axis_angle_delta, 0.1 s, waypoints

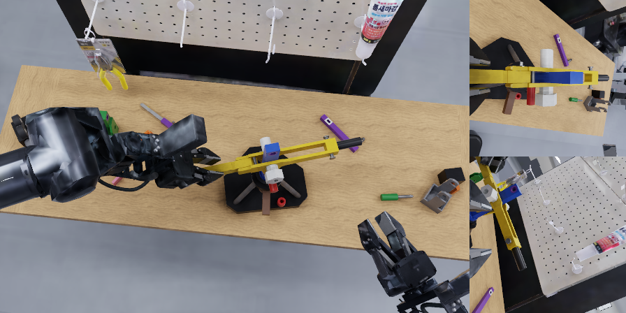R 355 -235 331, 83 55 -2, 49 -75 -44, 42. L 434 69 316, 21 -66 -72, -95 -31 1, 25. Camera 136 -7 1164, 36 4 -93, 11 -99 0

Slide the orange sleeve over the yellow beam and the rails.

right position: 0.0 0.0 0.1; rotation: 0.04 0.47 0.88 0.3; gripper: 4.3
left position: 0.0 0.0 0.0; rotation: 0.70 -0.17 -0.69 0.2; gripper: 2.7
